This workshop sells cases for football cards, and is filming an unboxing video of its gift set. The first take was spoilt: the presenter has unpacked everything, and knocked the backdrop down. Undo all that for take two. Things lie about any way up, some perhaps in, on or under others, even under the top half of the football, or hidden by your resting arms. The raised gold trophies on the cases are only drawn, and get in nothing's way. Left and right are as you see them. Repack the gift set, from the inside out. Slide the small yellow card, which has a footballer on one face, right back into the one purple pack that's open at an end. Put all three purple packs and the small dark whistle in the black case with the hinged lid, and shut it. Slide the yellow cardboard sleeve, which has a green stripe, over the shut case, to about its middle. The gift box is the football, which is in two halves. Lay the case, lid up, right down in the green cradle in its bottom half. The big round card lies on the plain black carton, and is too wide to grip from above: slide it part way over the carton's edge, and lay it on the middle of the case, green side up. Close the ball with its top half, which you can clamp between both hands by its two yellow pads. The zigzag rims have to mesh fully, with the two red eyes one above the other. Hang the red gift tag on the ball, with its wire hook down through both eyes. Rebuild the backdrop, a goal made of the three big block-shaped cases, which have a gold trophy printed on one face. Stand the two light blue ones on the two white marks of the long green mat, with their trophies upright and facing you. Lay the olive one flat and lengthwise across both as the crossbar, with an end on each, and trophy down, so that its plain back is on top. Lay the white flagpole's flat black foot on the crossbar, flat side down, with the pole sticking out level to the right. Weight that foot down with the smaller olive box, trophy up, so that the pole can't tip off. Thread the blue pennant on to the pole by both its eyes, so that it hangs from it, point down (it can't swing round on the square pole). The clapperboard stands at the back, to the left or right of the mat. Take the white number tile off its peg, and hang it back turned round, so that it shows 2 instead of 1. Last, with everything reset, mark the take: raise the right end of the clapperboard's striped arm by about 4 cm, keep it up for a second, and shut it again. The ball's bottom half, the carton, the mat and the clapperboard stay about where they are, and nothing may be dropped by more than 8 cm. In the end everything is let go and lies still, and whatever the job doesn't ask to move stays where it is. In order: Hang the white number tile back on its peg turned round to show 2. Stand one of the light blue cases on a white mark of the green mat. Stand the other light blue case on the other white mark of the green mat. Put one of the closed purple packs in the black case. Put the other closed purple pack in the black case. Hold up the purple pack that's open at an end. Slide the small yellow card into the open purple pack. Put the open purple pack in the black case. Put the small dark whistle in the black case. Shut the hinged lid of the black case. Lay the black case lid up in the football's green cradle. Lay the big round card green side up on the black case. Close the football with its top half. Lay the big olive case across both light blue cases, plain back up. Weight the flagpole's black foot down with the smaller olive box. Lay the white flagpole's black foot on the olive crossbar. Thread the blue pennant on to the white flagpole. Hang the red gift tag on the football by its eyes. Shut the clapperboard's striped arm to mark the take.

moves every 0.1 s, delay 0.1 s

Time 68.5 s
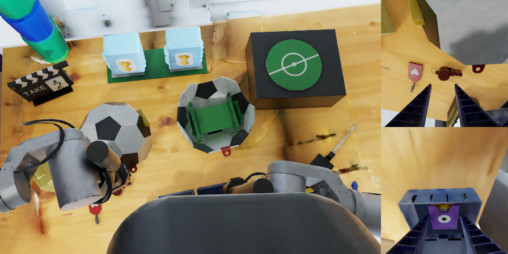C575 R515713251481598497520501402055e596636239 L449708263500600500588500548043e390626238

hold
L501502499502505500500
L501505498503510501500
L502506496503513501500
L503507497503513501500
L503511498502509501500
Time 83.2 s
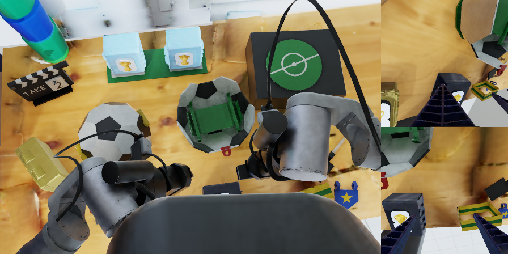C575 R534696270500600500599500515102e595617259 L491702268543587521570452553000e416654209

R454513485500502500500 L462502504488468501500e510502473
R463511488 L460500503489469499500e509501475
R470509489500501500500 L455500504490468499500
R479506493 L448500502490468499500
R485504495e486497510 L444499502492468498500
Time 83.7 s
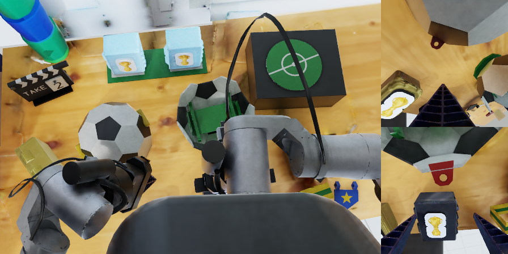C575 R516701264500600500599500513102e580627264 L469703270530592524528467590000e417654197

R494502498e494491510 L437498503493467498500
R498500499 L434498504494467498500e491491481
L435497510496466499500e491493490
L436498515496466499500
Re500492505 L445500523497468498500
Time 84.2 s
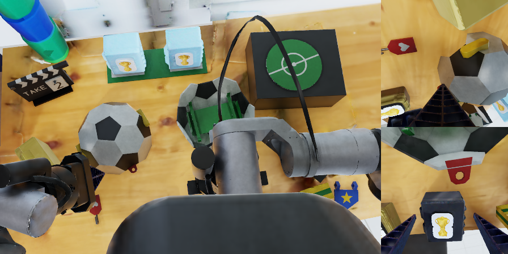C575 R514702264500600500599500513102e577626267 L437702274517594529469477592000e415651191

Re500491506 L452501529499469498500
R501500502 L468508526500477499500
L479516520499484499500e497501512
L493518511499492499500e494499505
L499517504
